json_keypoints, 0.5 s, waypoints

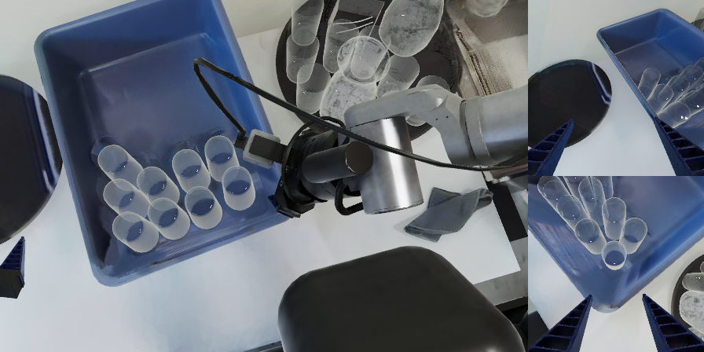R 329 -20 212, 26 39 -88, 84 -55 1, 66. L 339 422 268, 77 -29 -58, -36 -93 -2, 103. Camera 130 58 1013, 25 -7 -97, -26 -97 0
{"right": {"points": [297.6, -66.4, 318.5, 293.0, 4.0, 212.2, 365.1, -43.5, 212.8]}, "left": {"points": [247.5, 456.4, 337.2, 316.8, 364.6, 266.7, 361.7, 479.5, 269.3]}}

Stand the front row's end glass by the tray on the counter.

{"right": {"points": [303.6, -33.4, 293.9, 299.4, 37.0, 187.7, 371.3, -10.4, 188.4]}}
